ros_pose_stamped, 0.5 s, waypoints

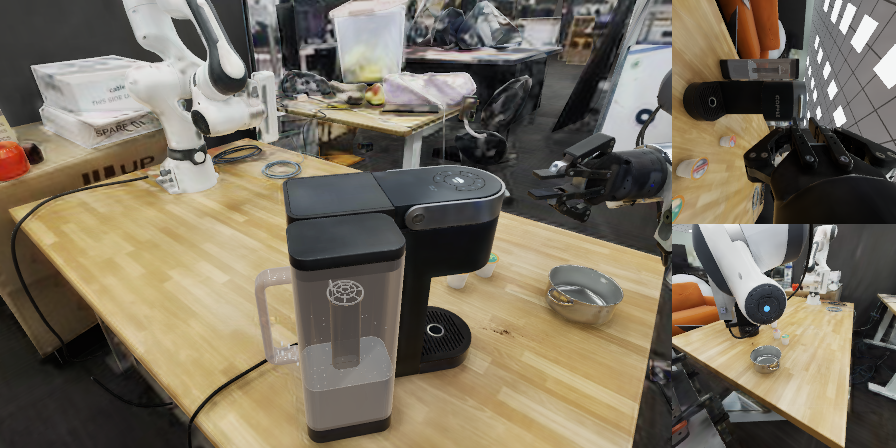R 474 54 286, 47 88 -1, 0 1 100, 27. Camera 261 594 515, 69 -53 -50, -62 -79 -2
pose: {position: {x: 0.4736, y: 0.0538, z: 0.2857}, orientation: {x: 0.173, y: 0.689, z: 0.682, w: 0.171}}
gripper: {position: 0.0272}

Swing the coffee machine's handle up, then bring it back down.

pose: {position: {x: 0.5019, y: 0.1184, z: 0.2909}, orientation: {x: 0.174, y: 0.687, z: 0.686, w: 0.167}}
gripper: {position: 0.0276}
